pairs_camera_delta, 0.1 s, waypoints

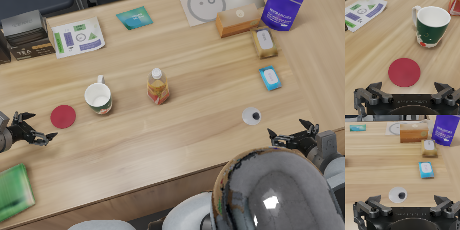R 335 27 1192, -24 -43 87, 95 -27 14, 102. L -412 28 1289, 40 -19 90, 78 58 -23, 101. Camera 1288, 0 -35 -94

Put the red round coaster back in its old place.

R: position x=+0 y=+1 z=+0 rotation rx=-0.1 ry=+0.4 rz=+0.2 grip=+1 | L: position x=+0 y=-8 z=-3 rotation rx=+1.0 ry=+0.2 rz=-0.1 grip=+1
